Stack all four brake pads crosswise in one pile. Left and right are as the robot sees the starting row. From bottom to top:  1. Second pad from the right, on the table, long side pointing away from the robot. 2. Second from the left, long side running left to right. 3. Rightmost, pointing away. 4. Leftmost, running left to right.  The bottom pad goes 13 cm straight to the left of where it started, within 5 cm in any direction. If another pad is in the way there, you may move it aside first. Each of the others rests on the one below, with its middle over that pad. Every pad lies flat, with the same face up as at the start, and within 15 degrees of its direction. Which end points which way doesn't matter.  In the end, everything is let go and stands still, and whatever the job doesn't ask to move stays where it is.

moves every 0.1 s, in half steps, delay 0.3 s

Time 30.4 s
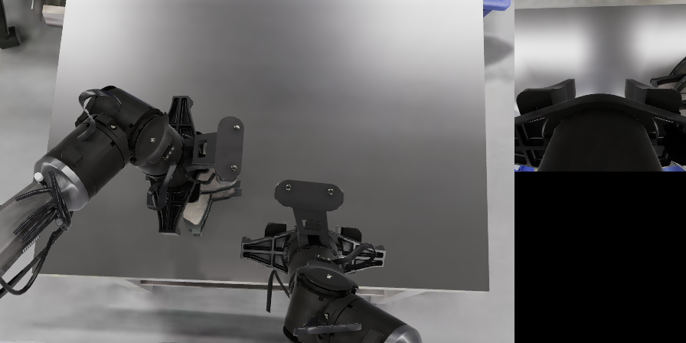C576 R520718288505589546400503506060 L483717304520598498508500600033

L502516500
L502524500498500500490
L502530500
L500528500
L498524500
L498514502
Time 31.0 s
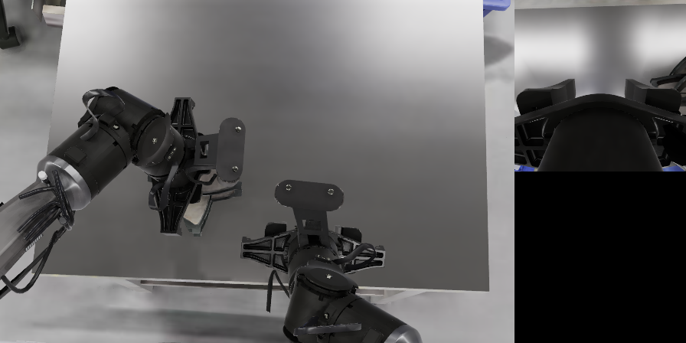C576 R520718288505589546400503506060 L483719304520598497509501600033

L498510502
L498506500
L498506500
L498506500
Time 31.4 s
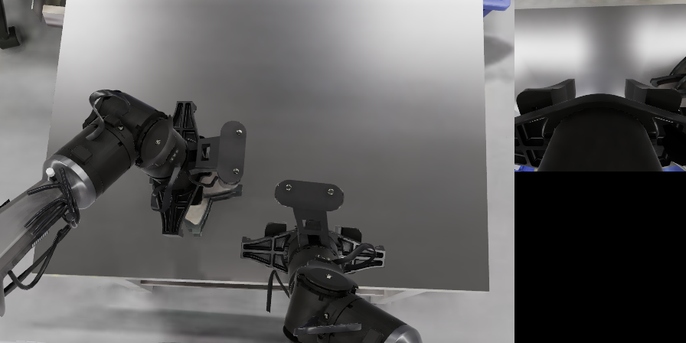C576 R520718288505589546400503506060 L483722304520598497509501600033

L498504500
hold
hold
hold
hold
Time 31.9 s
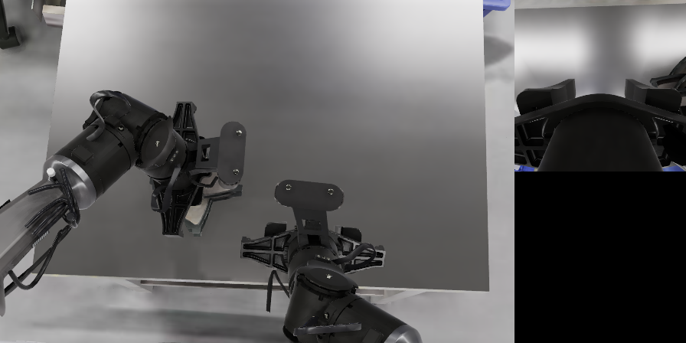C576 R519718288505589546400503506060 L483722304520598497509501600033

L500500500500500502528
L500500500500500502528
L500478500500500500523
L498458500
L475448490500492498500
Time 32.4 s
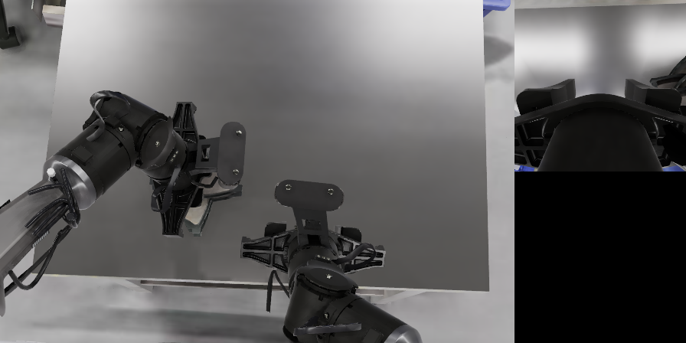C576 R519718288505589546400503506060 L483723304520598497509501600046

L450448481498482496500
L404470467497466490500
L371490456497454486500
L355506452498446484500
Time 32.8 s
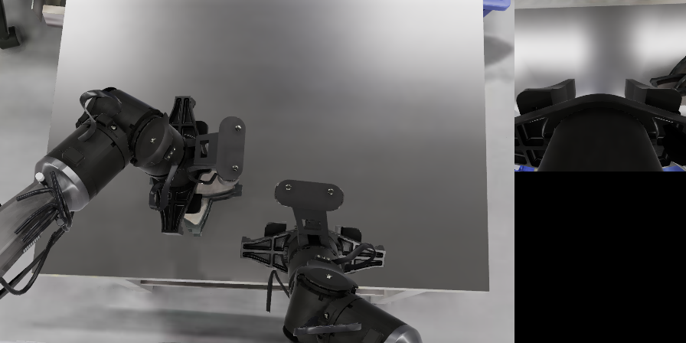C576 R519718288505589546400503506060 L483716304522598499507499600059

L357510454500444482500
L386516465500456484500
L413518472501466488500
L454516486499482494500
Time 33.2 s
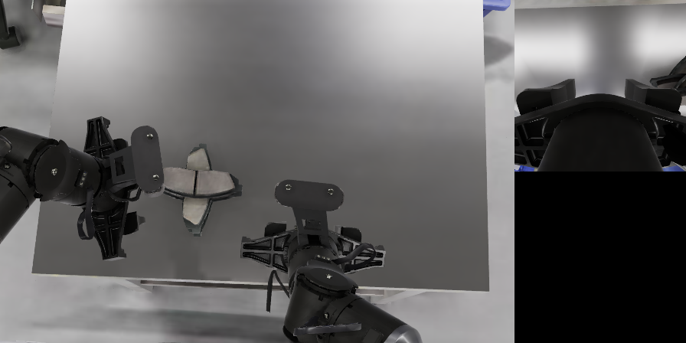C576 R519718288505589546400503506060 L462713297529596506481500598059

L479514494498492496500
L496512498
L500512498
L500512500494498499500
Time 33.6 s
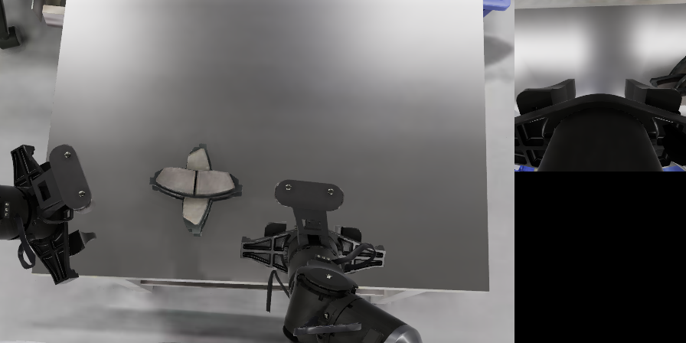C576 R519718288505589546400503506060 L448713292533593514464499593059

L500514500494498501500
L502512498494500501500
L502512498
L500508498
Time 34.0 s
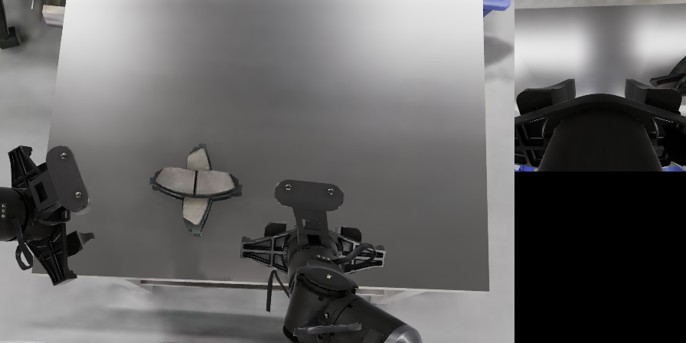C576 R519718288505589546400503506060 L448713292534593515463498593059

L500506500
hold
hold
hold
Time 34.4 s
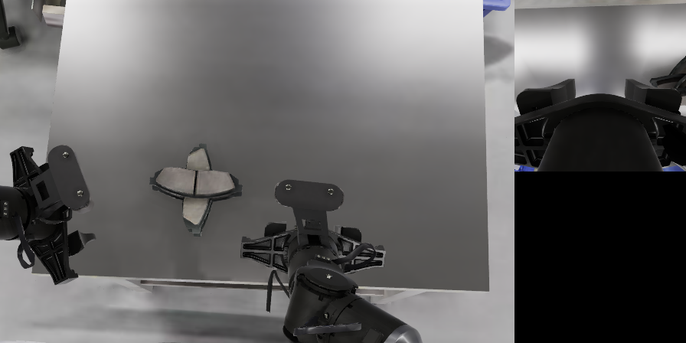C576 R519718288505589546400503506060 L448715292533593513463500593059

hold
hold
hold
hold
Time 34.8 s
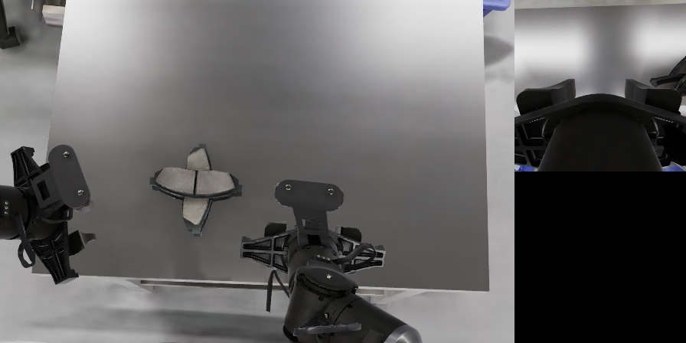C576 R519718288505589546400503506060 L448715292533593513463501593059

hold
hold
hold
hold
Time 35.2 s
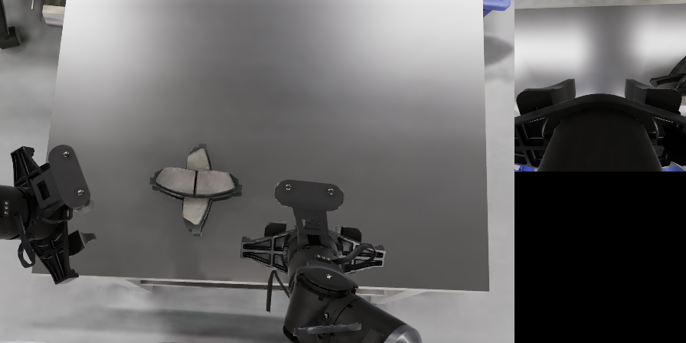C576 R519718288505589546400503506060 L448715292533593513463501593059

hold
hold
hold
hold
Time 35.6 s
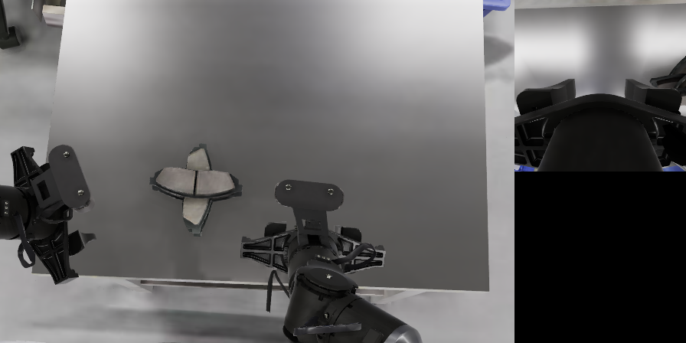C576 R519718288505589546400503506060 L448715292533593513463501593059

done
